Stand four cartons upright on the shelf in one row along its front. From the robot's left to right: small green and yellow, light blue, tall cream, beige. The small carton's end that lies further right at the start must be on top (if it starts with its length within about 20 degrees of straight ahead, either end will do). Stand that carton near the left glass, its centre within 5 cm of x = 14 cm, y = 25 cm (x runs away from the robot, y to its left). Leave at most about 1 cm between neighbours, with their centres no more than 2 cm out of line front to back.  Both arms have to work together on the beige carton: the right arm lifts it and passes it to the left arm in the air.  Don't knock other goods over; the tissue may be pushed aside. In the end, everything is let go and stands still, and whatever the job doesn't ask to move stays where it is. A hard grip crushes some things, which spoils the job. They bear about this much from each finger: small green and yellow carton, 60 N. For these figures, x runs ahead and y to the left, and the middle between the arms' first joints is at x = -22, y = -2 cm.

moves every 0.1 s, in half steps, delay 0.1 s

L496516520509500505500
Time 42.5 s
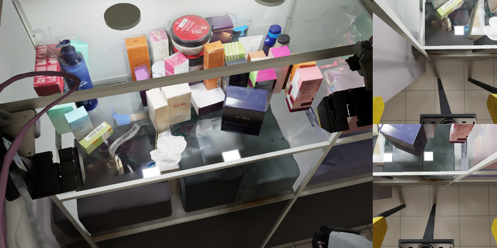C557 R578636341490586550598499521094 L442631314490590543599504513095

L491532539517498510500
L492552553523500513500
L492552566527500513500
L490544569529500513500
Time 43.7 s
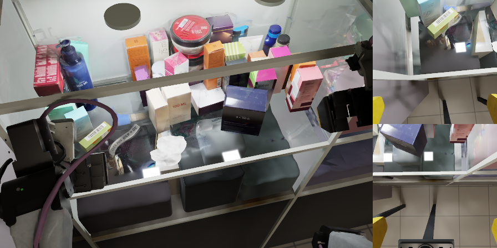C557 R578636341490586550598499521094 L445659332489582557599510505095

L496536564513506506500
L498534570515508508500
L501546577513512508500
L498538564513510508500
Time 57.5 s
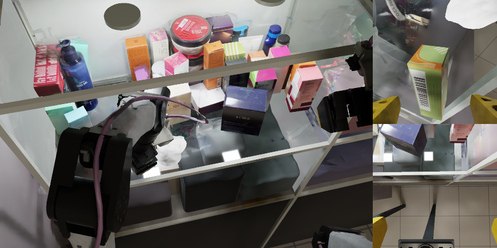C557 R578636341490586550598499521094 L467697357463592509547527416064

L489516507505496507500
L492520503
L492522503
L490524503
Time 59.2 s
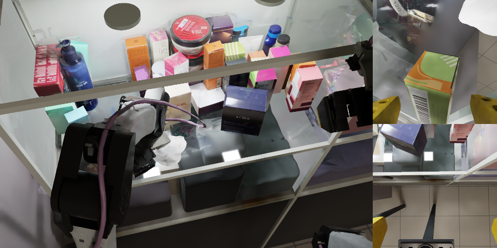C557 R578636341490586550598499521094 L465702358459591510548531418064

L500500498500500500461
L500500498500500500461
L500500498500500500480
L502500500500500498492
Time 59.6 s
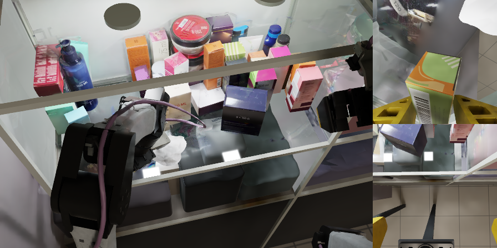C557 R578636341490586550598499521094 L465702358459590510547531417033

L502500498500500498493
L502500498500500498493
L502480504502500498490
L503462510506498497490
L505460509519492494490
L507456509533486492490
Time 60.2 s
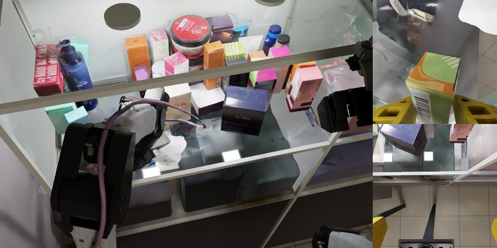C557 R578636341490586550598499521094 L465702357459590510547531417032

L507450507548478490490
L509446509554474488490
L508446515558470487490
L506446519560468485490
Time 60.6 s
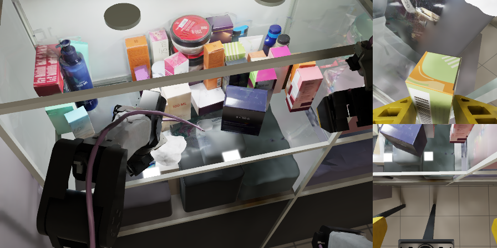C557 R578636341490586550598499521094 L464698354460590519556540427032

L504446519562466485490
L502444520562466485490
L499442522562464485490
L497440524562464485490
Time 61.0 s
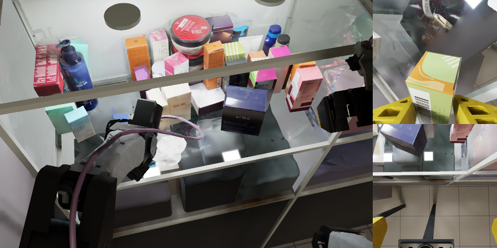C557 R578636341490586550598499521094 L463694353461586533568551447032

L493440523562464485490
L491440525564464485490
L489440525564462485490
L489440525566462486490
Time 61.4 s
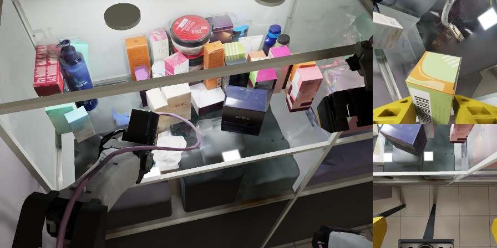C557 R578636341490586550598499521094 L461690352459579545577557471032

L487438525566462484490
L485438524566462484490
L483436526568462484490
L483436526568462484490
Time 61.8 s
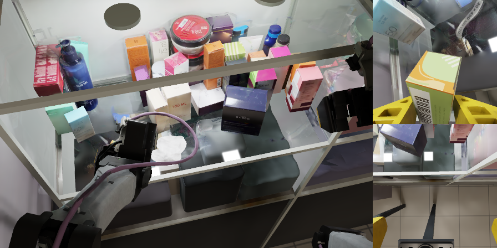C557 R578636341490586550598499521094 L457687351454570555583556497032

L481438524568462484490
L479438524571462482490
L477442521571462482490
L475444521570462484504
